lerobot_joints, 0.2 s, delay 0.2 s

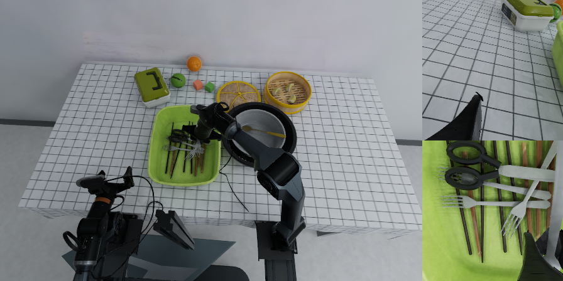R joints 42 110 -96 8 64 49, 309 15 127, 7 21 -98, -11 -97 -22, 22. L joints 3 1 2 0 23 -14, 172 308 117, 93 5 -37, 13 -97 19, 100. Camera -107 -42 908, 47 1 -88, 4 -100 1
{"right_j1.pos": 42.0, "right_j2.pos": 110.1, "right_j3.pos": -96.5, "right_j4.pos": 7.5, "right_j5.pos": 64.1, "right_j6.pos": 48.5, "right_grip.pos": 22, "left_j1.pos": 3.2, "left_j2.pos": 0.6, "left_j3.pos": 2.1, "left_j4.pos": 0.3, "left_j5.pos": 22.5, "left_j6.pos": -13.6, "left_grip.pos": 100}

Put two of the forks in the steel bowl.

{"right_j1.pos": 26.3, "right_j2.pos": 97.4, "right_j3.pos": -81.2, "right_j4.pos": 2.5, "right_j5.pos": 65.1, "right_j6.pos": 0.2, "right_grip.pos": 0, "left_j1.pos": 3.2, "left_j2.pos": 0.6, "left_j3.pos": 2.1, "left_j4.pos": 0.3, "left_j5.pos": 22.5, "left_j6.pos": -13.6, "left_grip.pos": 100}
